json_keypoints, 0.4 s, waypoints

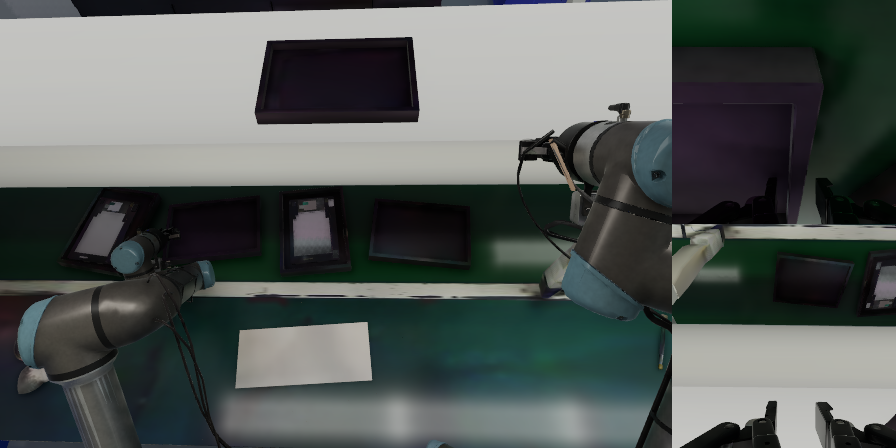R 480 -280 688, 71 0 -71, 0 100 0, 34. L 726 626 30, 69 10 -71, -14 99 1, 34. Camera 2 3 1223, 53 6 -84, 3 -100 -5
{"right": {"points": [395.3, -280.5, 773.0, 480.2, -307.4, 688.1, 480.1, -253.1, 688.2]}, "left": {"points": [642.9, 613.7, 115.1, 722.4, 652.9, 29.7, 730.0, 598.9, 29.5]}}

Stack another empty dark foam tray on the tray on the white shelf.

{"right": {"points": [395.3, -280.5, 773.0, 480.2, -307.2, 688.1, 480.1, -253.3, 688.2]}, "left": {"points": [641.8, 614.0, 116.5, 721.5, 652.9, 31.2, 729.0, 599.2, 31.0]}}
